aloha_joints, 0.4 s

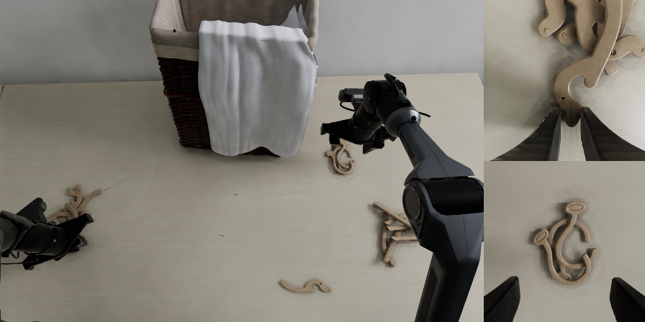R joints 5 126 -101 0 65 9, 458 -263 86, 7 1 -100, -10 -100 -1, 70. L joints 27 100 -33 -34 27 23, 240 368 15, 21 -17 -96, 56 -78 27, 15. Camera -2 3 855, 48 -1 -88, 0 -100 1
[0.475, 1.744, -0.575, -0.589, 0.471, 0.398, 0.15, 0.079, 2.202, -1.770, -0.006, 1.130, 0.161, 0.70]

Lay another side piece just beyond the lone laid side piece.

[0.482, 1.589, -0.634, -0.414, 0.670, 0.208, 0.00, 0.079, 2.202, -1.770, -0.006, 1.130, 0.161, 0.70]
